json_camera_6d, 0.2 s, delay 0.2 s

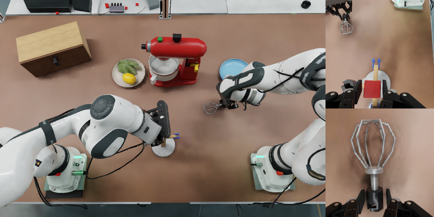R 350 -28 1120, -16 41 90, -35 -87 34, 41. L 1 94 787, 43 28 86, 10 93 -35, 40. Camera 1058, -1 -36 -93
{"right": {"position": [0.350, -0.028, 1.120], "rotation": [-0.921, 0.262, -0.287, -0.353, -0.873, 0.335], "gripper": 0.041}, "left": {"position": [0.001, 0.094, 0.787], "rotation": [0.898, -0.233, -0.373, 0.095, 0.931, -0.353], "gripper": 0.040}}

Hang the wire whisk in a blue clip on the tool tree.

{"right": {"position": [0.352, -0.026, 1.118], "rotation": [-0.923, 0.265, -0.280, -0.353, -0.872, 0.339], "gripper": 0.000}, "left": {"position": [0.000, 0.096, 0.784], "rotation": [0.898, -0.232, -0.373, 0.093, 0.930, -0.355], "gripper": 0.000}}
